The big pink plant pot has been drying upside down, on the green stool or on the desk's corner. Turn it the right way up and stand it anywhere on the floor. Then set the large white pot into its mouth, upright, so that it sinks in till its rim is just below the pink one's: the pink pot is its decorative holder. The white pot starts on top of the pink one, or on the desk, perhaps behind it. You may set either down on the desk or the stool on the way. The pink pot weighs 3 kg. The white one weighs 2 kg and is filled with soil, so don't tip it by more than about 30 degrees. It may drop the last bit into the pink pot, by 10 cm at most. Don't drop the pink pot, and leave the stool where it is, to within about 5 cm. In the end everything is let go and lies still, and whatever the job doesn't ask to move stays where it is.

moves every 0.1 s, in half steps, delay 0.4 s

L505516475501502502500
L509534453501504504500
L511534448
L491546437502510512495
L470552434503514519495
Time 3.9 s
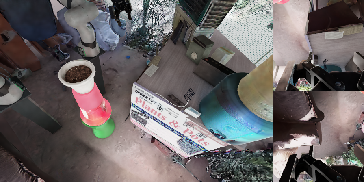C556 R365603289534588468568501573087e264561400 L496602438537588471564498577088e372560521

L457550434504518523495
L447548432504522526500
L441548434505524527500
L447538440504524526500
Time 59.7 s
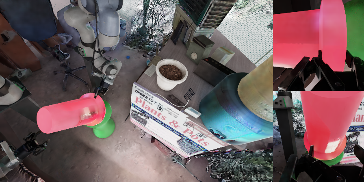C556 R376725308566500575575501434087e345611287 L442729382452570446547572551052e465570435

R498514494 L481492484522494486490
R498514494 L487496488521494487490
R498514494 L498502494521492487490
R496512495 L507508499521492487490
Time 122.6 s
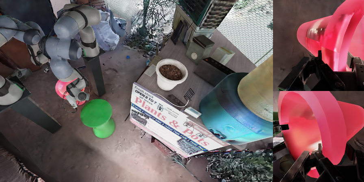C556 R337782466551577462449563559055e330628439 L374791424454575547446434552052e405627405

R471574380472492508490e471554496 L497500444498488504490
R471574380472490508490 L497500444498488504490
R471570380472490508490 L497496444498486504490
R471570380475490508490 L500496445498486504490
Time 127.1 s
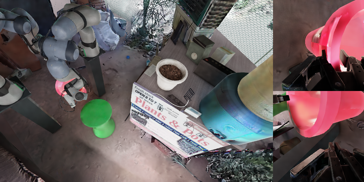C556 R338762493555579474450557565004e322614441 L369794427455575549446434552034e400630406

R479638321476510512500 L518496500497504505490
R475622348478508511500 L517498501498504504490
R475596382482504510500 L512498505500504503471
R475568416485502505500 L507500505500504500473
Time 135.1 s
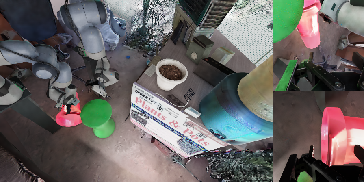C556 R358804385465591478466509594087e385635384 L418742414427567509433426508084e446582415

R493494498
R497494500
R501496502
R501496504
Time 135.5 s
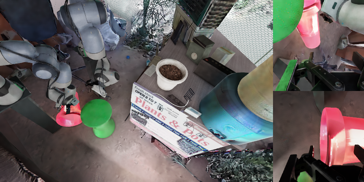C556 R357804385465592480467508594087e385635384 L418742414427567509433426508084e445582415

R501496504
R501496504
R501496504
R501496502
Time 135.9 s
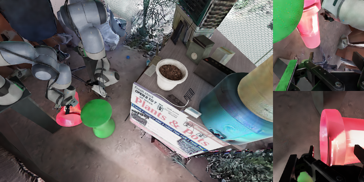C556 R357804384464592482470507595087e386635382 L418742414427567509433426508084e445582415

R503496500
R503496497
R503498497
hold
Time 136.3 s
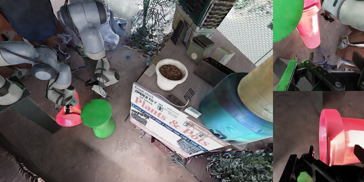C556 R356804385464592482469506595087e386635382 L418742414427567509433426508084e445582415

hold
R497498497
hold
hold
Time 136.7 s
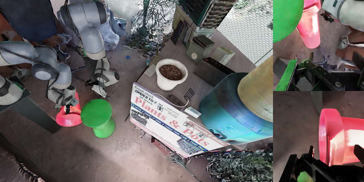C556 R357804385464592483469506595087e386635382 L418742414427567509433426508084e445582415

hold
hold
hold
R497516505500500503500 L505472503501506502500
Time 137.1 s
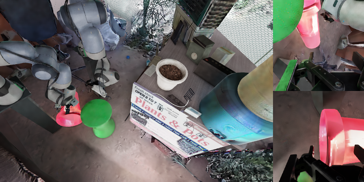C556 R357803385464592482469506595087e386635382 L418742414426567509433426508084e445582415

R493530511 L510446505501510502500
R493540516502500506500 L515418508501516502500
R494552518502502506500 L518396509501518502500
R493558516504504505500 L517386514501518502500
R490562513504504505500 L514380520501518502500
R489562512504504505500 L514378525500520500500
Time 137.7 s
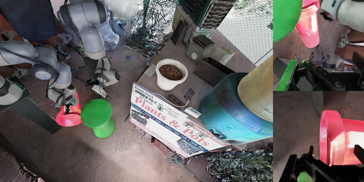C556 R356803385463591481468507594087e386635382 L419741414426566510434425509084e445582415

R491560511504504505500 L514384525500520500500
R492556509504504502500 L514386525500520500500
R494552508504504502500e485550492 L514386525500520500500
R492548506503504500500 L515392524500518500500
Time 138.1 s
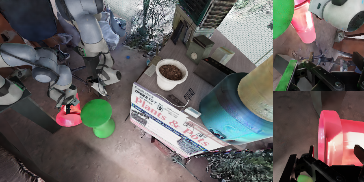C556 R355807387461590480467507594087e386638380 L422727414426564517437424514084e442571421

R492546506 L515392524500518500500
R491544505 L517392523500518500500
R491544505 L517394523500518500500
R493544504503504497495 L517396520500518500500
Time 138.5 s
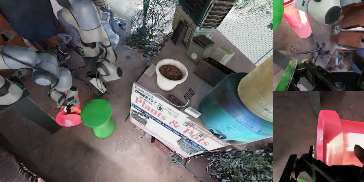C556 R354811387459589480467505594087e385642379 L424712415426563525440422519084e439560429

R493544504503502497495 L515404521500518500500
R495544504503502497495 L514416520499516498500
R495542504 L514430517499514498500
R495538504 L510452515499510498500
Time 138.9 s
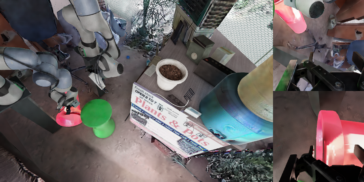C556 R353813387458589481467505594087e384645379 L427697417427561531444421523084e436552438

R495536504 L512462514499508498500
R495536504 L512468514500508497500
R497536503 L512470514499508496500
R497536503 L513470510499508496500
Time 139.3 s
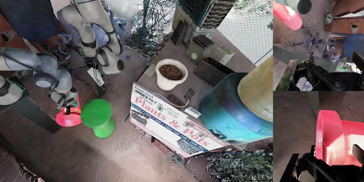C556 R352815387458589481467505594082e383647379 L428686418428559536447419526084e435546445

R497534500 L514470507499508496500
R496530498500498494500 L514470507499508496500
R496528495500498494500 L515470505499506496500
R499524493500498494500 L514474504499506496500
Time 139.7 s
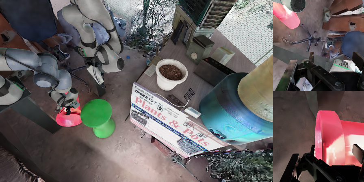C556 R351816387457588483469504595082e382648380 L429682419428558539448419527084e434545448

R502524490499498493500 L514480504499506496500
R502522487499498493500 L513486502499504496500
R502522487499498493460 L513490502498504494500
R501520489500498494460 L513492502498504494500
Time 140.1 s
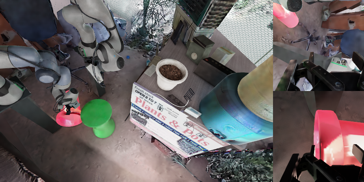C556 R351818388456588483469503595082e379649388 L429679420429558540449418528084e434544450

R499516493502500496460 L513492502498504494500
R500510500500500497460 L511492501
R503506500499500498460 L507494499
R503506500500500500460
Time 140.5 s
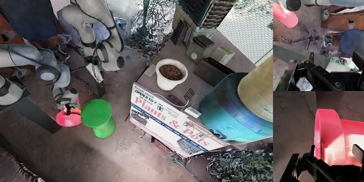C556 R351819387458589482468504595074e377649392 L429677420429558540450418528084e433543451

R503506500500500500460
R503506500 L498504504
R503506500 L498506504
R503506500 L498506504
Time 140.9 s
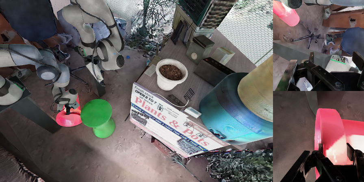C556 R350820387459589482468504595053e376650393 L431676420431559541448420529084e433542452

R503506500 L498506504
R503506500 L500506503
R503506500 L498504501
R503506500
R503506500
R503506500
